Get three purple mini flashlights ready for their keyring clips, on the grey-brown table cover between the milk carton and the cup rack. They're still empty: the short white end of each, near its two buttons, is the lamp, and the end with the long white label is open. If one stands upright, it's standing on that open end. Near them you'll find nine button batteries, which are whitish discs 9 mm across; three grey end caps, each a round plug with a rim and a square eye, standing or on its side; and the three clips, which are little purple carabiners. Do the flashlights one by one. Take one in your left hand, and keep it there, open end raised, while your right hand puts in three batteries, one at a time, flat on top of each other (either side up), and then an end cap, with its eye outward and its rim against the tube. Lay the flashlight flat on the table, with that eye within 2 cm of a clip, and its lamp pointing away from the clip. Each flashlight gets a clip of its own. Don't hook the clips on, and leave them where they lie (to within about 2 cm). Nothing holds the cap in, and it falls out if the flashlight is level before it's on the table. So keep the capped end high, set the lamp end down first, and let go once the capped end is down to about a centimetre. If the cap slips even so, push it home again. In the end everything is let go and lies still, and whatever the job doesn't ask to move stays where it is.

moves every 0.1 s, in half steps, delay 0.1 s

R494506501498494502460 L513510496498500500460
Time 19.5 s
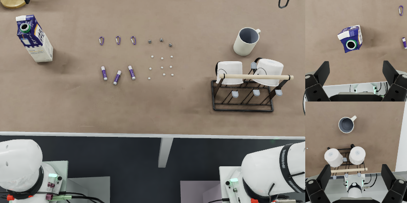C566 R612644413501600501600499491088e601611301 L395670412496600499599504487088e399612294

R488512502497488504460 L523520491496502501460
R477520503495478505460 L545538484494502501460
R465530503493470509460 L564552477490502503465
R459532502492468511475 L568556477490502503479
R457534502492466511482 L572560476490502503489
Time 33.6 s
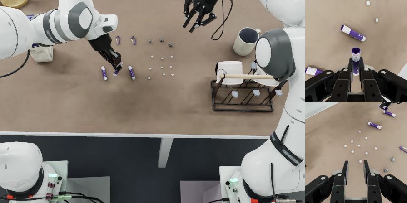C566 R537713422450566444425500567030e593637348 L472732390539588473562454437012e404615312

L523456505530522456490
L523454505532522456490
L523454507534520458490
L525454508536520459490
L527452510538520459490
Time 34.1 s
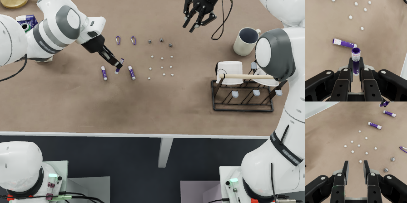C566 R537713422450566444425500567030e593637348 L473729390558580481540453422012e403614306

L527452510538518459490
R493512495 L529454512540518459490
R485524490 L531454512540516459490
R471546480 L533454511540514463490
R458562470 L533454511537514465490
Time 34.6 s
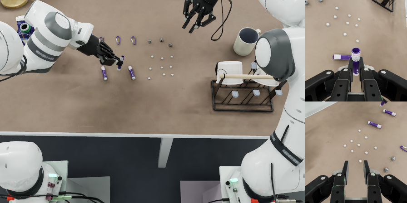C566 R536715422450566444426500567030e593637348 L475725392573568491522464409012e403613303

R454562467 L533454509532512470490
R452566465 L535452509532510470490
R454566465 L537448507533510468490
R460560470501498506500 L536448505530510470490
R467558475501498508500 L534448505530510470490
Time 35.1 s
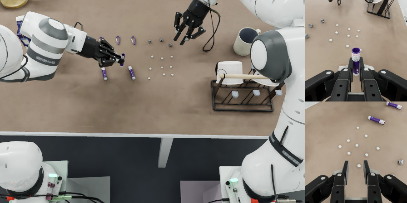C566 R529728416451567444426503567030e590637347 L477724394582557499513480403012e403613303

R474552484501498508500 L533448507530508472490
R477546491501498508500 L533448507530508474490
R478534497501498510500 L533452507523506477490
R480532501501498510500 L531454506519506480490
R481530503501498510500 L529456506514504484490
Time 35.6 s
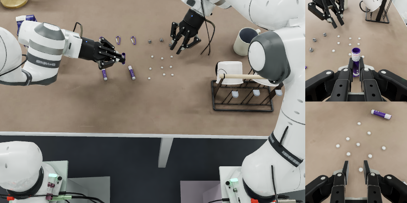C566 R526737412452568444426503567030e588637347 L478722394587549503508492401012e402613303

R481530505501498510500 L529456506512504484490
R481528505501498510500 L529456506512504486490
R481526505501498510500 L529458506512504486490
R481526505501498510500 L523464505510502487490
R481526505501498510500 L517472506507502491490
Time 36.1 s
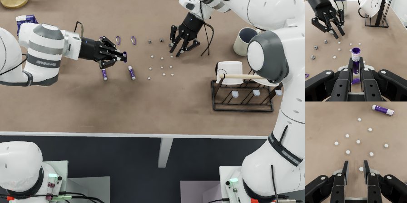C566 R526741412452568444426503567030e588638348 L480719394590543505506497400012e402613302

R481520505501498510500 L511484506505502495490
R481516507499498510500 L505492507
R481510507499498510500 L503498505
R481508507501498510500
R480506509501498510500 L500504502
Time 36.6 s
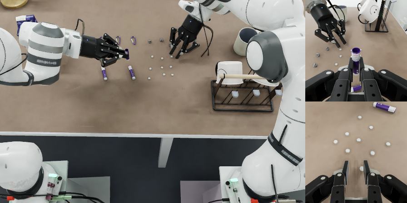C566 R526743412452568444426503567030e588639349 L482716395591541505506500400012e403613301

R482506510501498510500 L500504502
R482506510499500510500 L500504502
R486504510499500508500 L500504500
R492502511 L502504500
R497498508 L502504500
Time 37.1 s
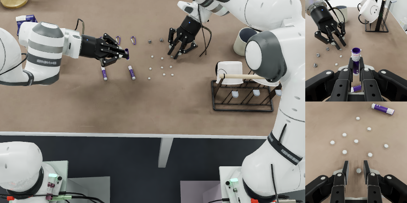C566 R524744412450566444425500567030e588640350 L482715395591541505506500400012e402613302

R499494504 L500504500
R502492500 L500504500
R503492496 L500504500
R503494494 L500504500
R503496494 L500504502
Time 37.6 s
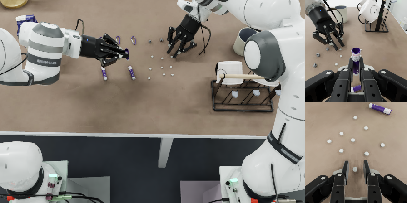C566 R523744413449566444425499567030e588641351 L482716395591541505506500400012e402613302

R503498496
R503498496
hold
hold
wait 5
R500506498
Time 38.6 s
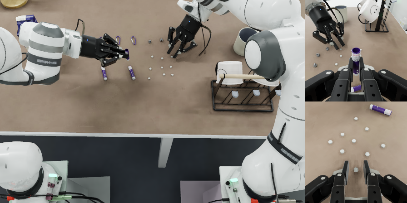C566 R524744413449565443425500567030e588641351 L482716395591540505505500400012e402613302

R500512498
R500514498
R500518498
R498524500
R498528502
R497526506
R497522506
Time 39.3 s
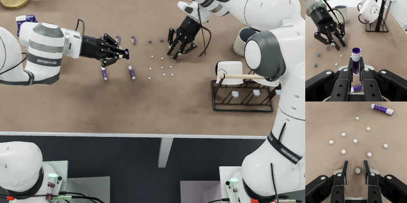C566 R524745412449565443425500567030e588641351 L482716395591540505505500400012e402613302

R497518508
R497516508
R497516508
R497516508
R497514506
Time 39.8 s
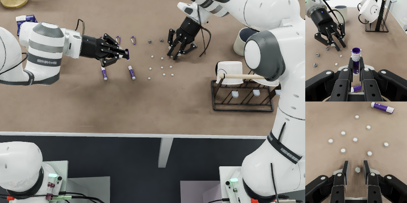C566 R524746412449565443426501567030e588642351 L482716395591540505505500400012e402613302

R497514506
R497514506
R497514506
R497514506
R497514506
R499514504
R499514504
R499514504
R499514504
R499506504
R497500504
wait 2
R500500502500500498471
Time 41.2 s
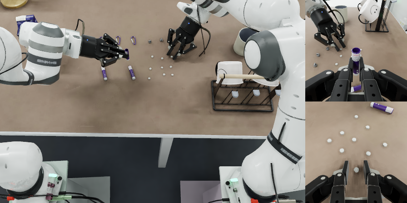C566 R523746412449565444425499567030e588642351 L482716395591540505506500400012e402613302

R500500502500500498471
R502500502500500498472
R502496500500500498488
R504496499500500498493
R504496499500500498493
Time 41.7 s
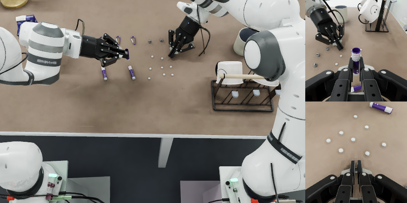C566 R523746413449565444426499567008e588642351 L482716395591540505506500400012e402613302

R504496499500500498493
R504496499
R504496499
R504496499
R504496499
R504496499
R504496499
R504496499
R504496499
R504496499
R502496498
R503496496
R503496496
R503496496
R503498496
R501498494
R501500494
R501500494
R501500496
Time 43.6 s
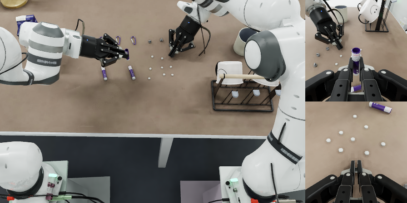C566 R523745413449566444426499567008e588641351 L482716395591540505505500400012e402613302

hold
R498484498
R496468497
R477436493
R457408488
R430390482
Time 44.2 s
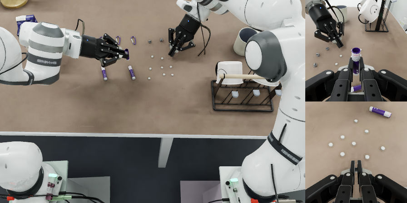C566 R522741412450566444425500567008e587639349 L482716395591540505505500400012e402613302

R408380477
R397380473
R392382475499502506493
R392382479497504508493
R392382481497504510493
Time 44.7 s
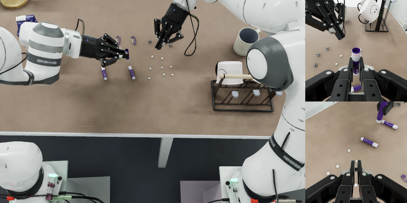C566 R507720406453569444424502565008e584632341 L482716395591540505505500400012e402613302

R389382484495504509493
R389380484495504509493
R406392481495504509493
R425404475494502511493
R440438469494502511493
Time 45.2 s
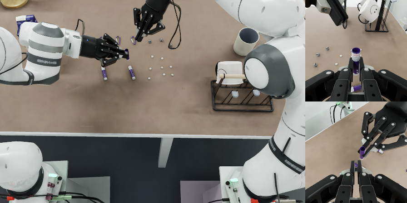C566 R490700400453569445425502566008e580629336 L482716395591540505505500400012e402613302

R444466466494504511493
R452494469495504509493
R456514472495504509493
R466512483495506509493
R473516492495506509493
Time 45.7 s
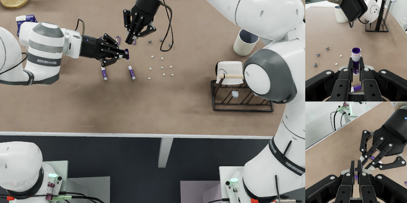C566 R483697393454569444424502565008e579627333 L482716395591540505505500400012e402613302

R480514501496506512493
R481508503496506512493
R481508505498504512493
R481508505498504512493
R481510505498504512493
